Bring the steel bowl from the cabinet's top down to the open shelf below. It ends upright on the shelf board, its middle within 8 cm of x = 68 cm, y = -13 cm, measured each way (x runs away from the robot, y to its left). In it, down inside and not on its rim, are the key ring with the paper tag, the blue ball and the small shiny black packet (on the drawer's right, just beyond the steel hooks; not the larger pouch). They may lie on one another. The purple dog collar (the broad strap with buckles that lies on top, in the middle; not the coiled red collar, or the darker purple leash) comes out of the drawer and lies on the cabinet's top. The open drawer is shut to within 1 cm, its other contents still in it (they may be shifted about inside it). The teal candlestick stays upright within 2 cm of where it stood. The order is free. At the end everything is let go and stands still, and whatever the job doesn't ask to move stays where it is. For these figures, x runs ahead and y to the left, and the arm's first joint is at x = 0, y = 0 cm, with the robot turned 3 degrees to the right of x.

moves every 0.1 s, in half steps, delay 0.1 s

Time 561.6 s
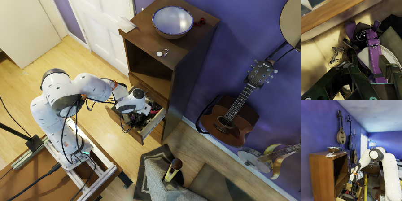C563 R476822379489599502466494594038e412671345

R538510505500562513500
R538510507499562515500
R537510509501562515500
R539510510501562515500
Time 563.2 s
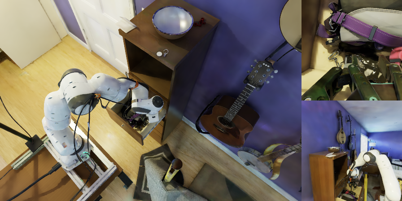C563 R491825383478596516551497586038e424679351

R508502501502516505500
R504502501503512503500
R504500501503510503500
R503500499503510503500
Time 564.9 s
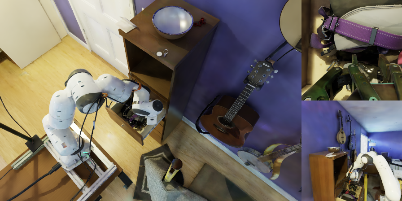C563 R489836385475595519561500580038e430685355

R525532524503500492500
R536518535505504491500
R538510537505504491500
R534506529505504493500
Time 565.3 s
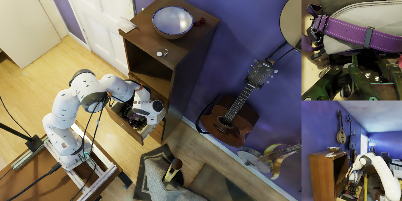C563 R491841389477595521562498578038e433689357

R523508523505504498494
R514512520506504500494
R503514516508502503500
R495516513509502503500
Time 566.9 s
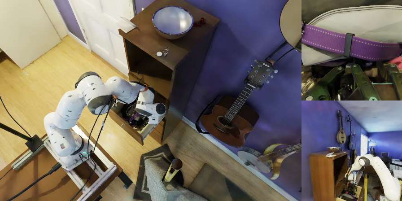C563 R492844395472591530564495576032e438694357

hold
hold
hold
hold
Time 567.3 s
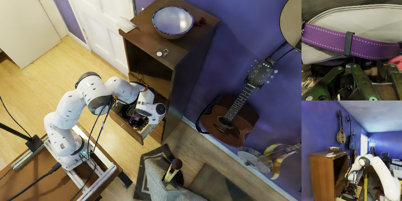C563 R492844395473591530564494576032e438694356

hold
R497500497
R496500499
hold
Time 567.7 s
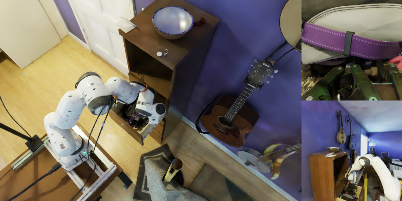C563 R492845395473591530564494576032e438694356

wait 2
R498498499499500502468
R498498499499500502468
R498498499500500500471
R500496500500500500480
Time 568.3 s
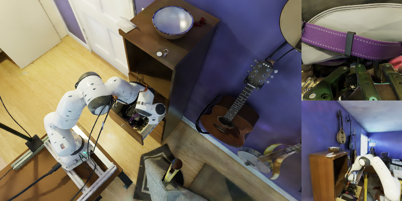C563 R492845395473591530564494576020e438693356

R500496500500500500480
R500496500500500500480
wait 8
R504486495
R508472490
R514448480
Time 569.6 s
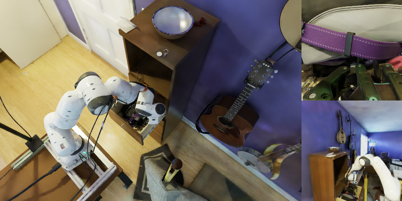C563 R492844395473591530564493576020e437693356

R515428469
R509400457
R500378449497496501490
R484358451498490495490
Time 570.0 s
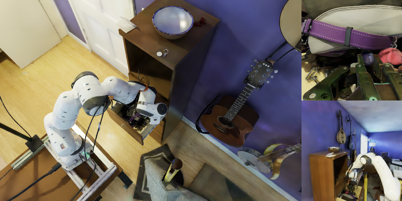C563 R495835392474591531564492576020e434688353

R471346457498484489490
R455342466497478480490
R443340475496472475490
R437342481498468471490
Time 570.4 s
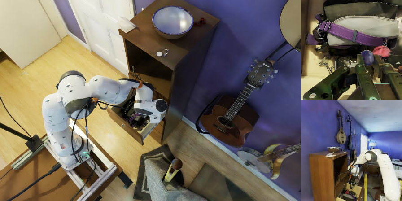C563 R494814387478593530557488581020e421676344

R436342483498468470490
R440344483499468468490
R446344480500468466490
R451342482500468466490
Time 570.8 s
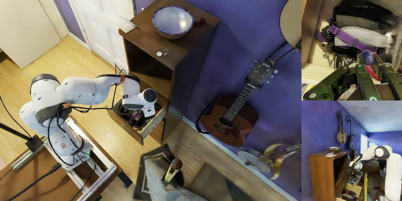C563 R486791386487595527539480590020e401666332

R456340486500468466490
R465340491498466465490
R474340495498466465490
R484340498498466465490
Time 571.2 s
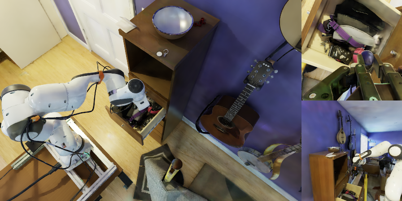C563 R481768385499596527520474594020e381664318

R492342499498464465490
R500340500497464467490
R508338503495464466490
R511336506495464466490
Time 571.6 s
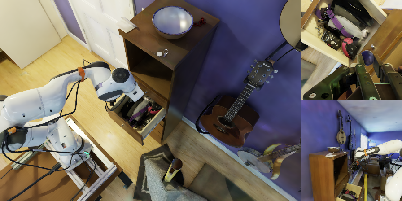C563 R478745385511595529500471596020e367666309

R514336509495462466490
R514336509495462466490
R516336508495464466490
R516336508493464466490
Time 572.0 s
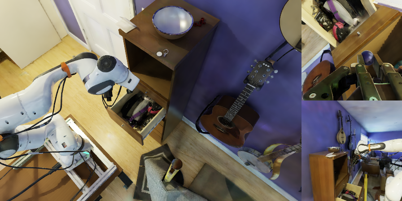C563 R478721387521592533479471593020e361669304

R516336510493464466490
R516336510493464466490
R517336511493464466490
R524336517493464466490
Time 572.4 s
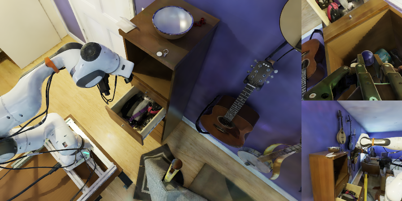C563 R477698388530587538459476588020e360671301

R529336521493464466490
R545342535493464466490
R559348549493466468490
R581364570490468469490
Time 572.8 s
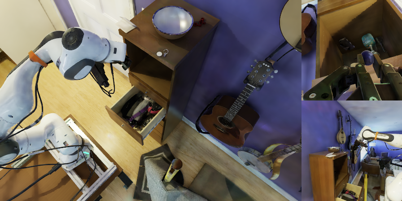C563 R477674391538580546441483579020e362670300

R596376586489470471490
R593410583489476477490
R585436571491482484490
R569458557491488488490
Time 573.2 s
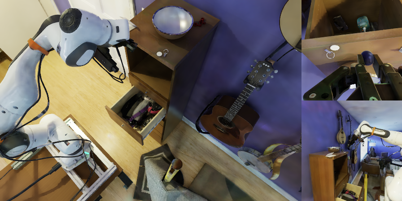C563 R485658399542576550429493570020e371667306

R554466543495490492490
R543470535496492492490
R536474530496494494490
R534476529498494495490
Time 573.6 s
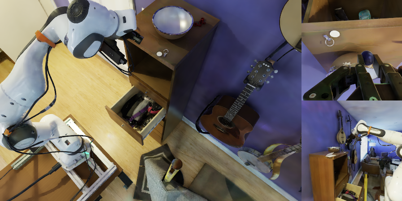C563 R491655404543575550427497568020e377665311

R531478531498494495490
R531480531498492495490
R530484530497494497490
R527486525499494497490
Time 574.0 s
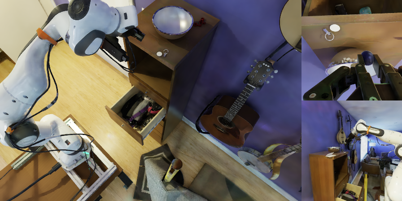C563 R492653406544574551426498567020e378664313

R524490522
R521492518
R519492518
R518492519
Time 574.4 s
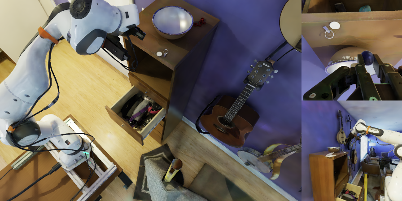C563 R493652407544574551425499566020e380664314

R517492517
R513494511
R509496505
hold
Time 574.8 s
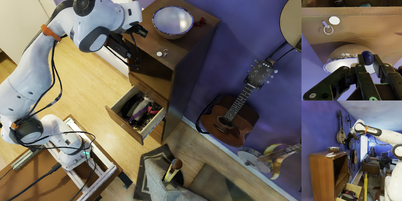C563 R495652409543574551424499565020e382664316

R497498497
R495500496
R495500496
R495502496
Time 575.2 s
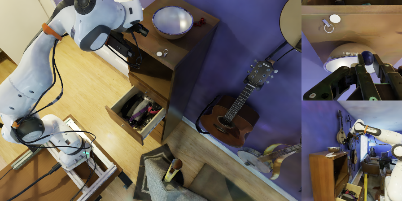C563 R496651409543574551424500565020e382664317

R495502496
R495502496
R494502498
R496502499
R496504499
R498504499
R498506499
R498504499
hold
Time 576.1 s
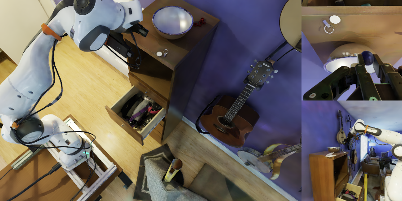C563 R495651409543574551424500565020e382664316

hold
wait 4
R526500522
R550502539
R558502547
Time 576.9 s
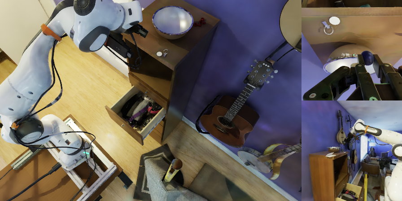C563 R495652409543574551424499565020e383664317

R577502558
R589498564
R596494569
R581492557
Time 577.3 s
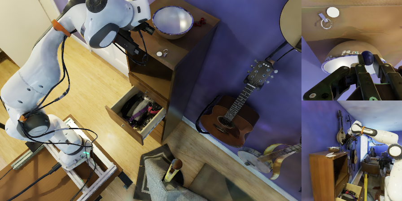C563 R503654415542574552424498565020e388664323

R583494560
R584496562
R589498564497500497490
R575498551
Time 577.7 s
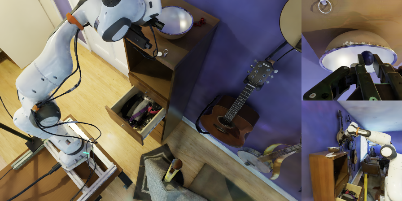C563 R512655423542574552424498565020e396665332

R571516549492500499490
R570532549490500503490
R565538545490500505490
R560552541488500504490
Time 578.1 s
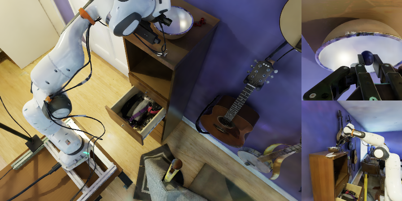C563 R520658431542575551424498565020e405668341

R553558536487498506490
R542558530487498506490
R533544521490498505490
R529536515490500503490
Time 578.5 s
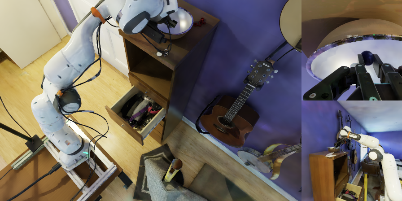C563 R526667437539579547424498565020e411672348

R522530510492500504490
R519526507493500502490
R518524504495500502490
R518520504495500502490
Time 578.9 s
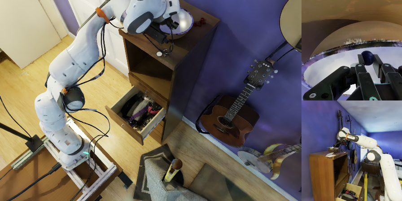C563 R528672439538581545424499565020e414674350

R518520504495500502490
R518520504495500502490
R518520504495500502490
R516516502
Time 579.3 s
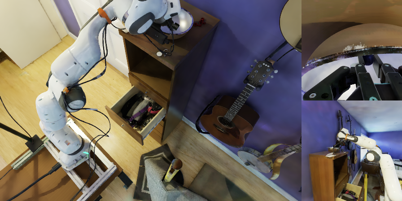C563 R529675440537582544424499565020e415674351

R513510498
R511506498
R511504498
R511504498
R511504498
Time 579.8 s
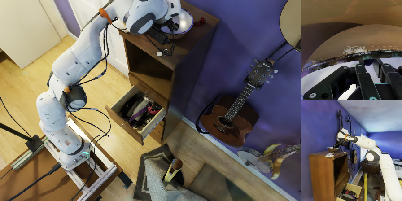C563 R529676440537582544424499565020e415675352

R511504498
R509504499
R506504500
R504504501
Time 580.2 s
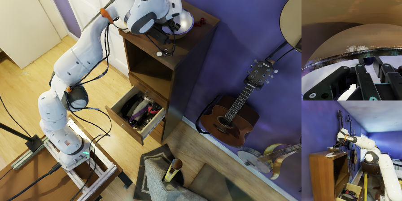C563 R530676440537583543425500566020e417676353

R502504501
R499504502
R497504501
R497504501
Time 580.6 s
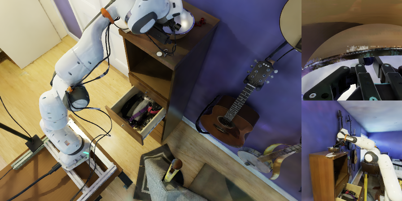C563 R531676440537583543424500566020e417677353

R497504501
R497504501
R497504501
R497504501
R497504501
R497504501
R497504501
R497504501
R497504501
R497504501499500502519
R497504501499500502519
R497504501499500502519
R500496500500500500511
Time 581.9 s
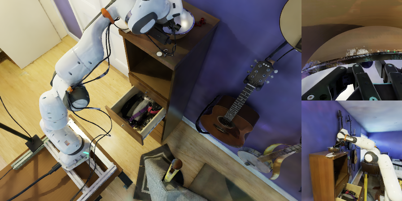C563 R530678441536583542424499565037e418677353

R499486496
R500482494
R498482493
R498484495
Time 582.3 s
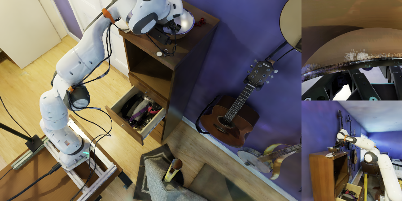C563 R531678441536583542424500565039e418677354

R498490495
R499496497
hold
hold
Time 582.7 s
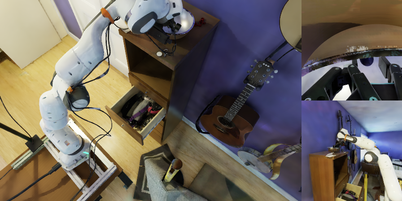C563 R530676440536583543424500565039e418677353

R496476492503500497500
R492448482507500492500
R485410471514500486500
R480382461519500483500
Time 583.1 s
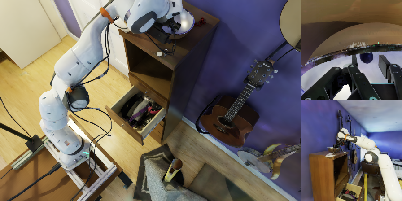C563 R530673439537582544424500565039e417676352

R472384447519502483500
R467400439517504487500
R460438430512508491500
R453470423506512496500
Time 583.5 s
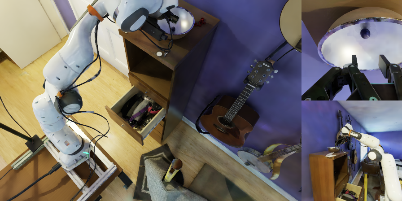C563 R525653430544574551425499566039e410671345

R458494429501512498500
R452510427498516499500
R446516425497518501500
R444518424497518501500
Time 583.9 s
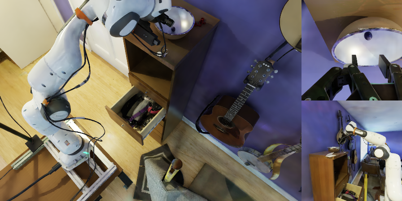C563 R520650420547574549428500570039e403667337

R441522421497518501500
R443528417498520499500
R453528432500518500500
R465544445500514500500
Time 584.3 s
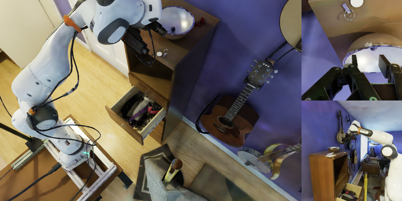C563 R514651408549576544434499575039e393664328

R480554456499512497500
R492562463499512497500
R498552476499510496500
R502544484499508496500
